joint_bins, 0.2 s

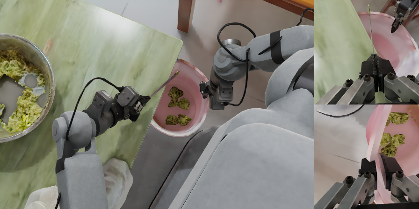R joints -90 36 2 102 -54 3 -43, 134 -285 415, 7 15 -99, 83 55 14, 11. L joints 40 -75 24 -81 8 27 66, 279 -156 554, -28 -63 -72, -96 19 21, 1. Camera 141 11 1707, 9 -14 -99, -85 -53 0

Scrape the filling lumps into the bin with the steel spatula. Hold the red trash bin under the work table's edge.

128 128 128 128 128 128 128 0 123 129 123 127 124 127 133 0
